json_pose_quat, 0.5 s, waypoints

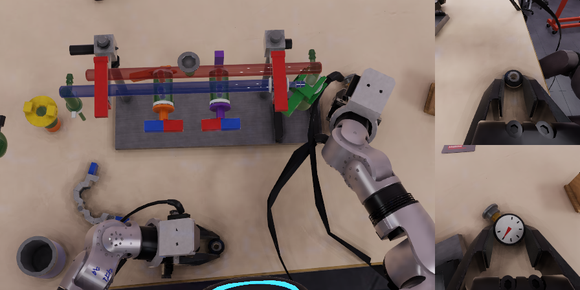R 415 -226 12, 69 -33 -65, -48 -87 -6, 42. L 188 29 9, -4 -86 -51, -100 5 1, 25. Camera 82 29 927, 28 -2 -96, -6 -100 0
{"right": {"position": [0.415, -0.226, 0.012], "rotation": [0.077, 0.876, -0.239, 0.413], "gripper": 0.042}, "left": {"position": [0.188, 0.029, 0.009], "rotation": [0.361, 0.600, -0.627, 0.341], "gripper": 0.025}}

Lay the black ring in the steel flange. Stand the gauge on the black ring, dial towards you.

{"right": {"position": [0.414, -0.226, 0.050], "gripper": 0.000}, "left": {"position": [0.187, 0.029, 0.047], "rotation": [0.364, 0.600, -0.626, 0.340], "gripper": 0.000}}
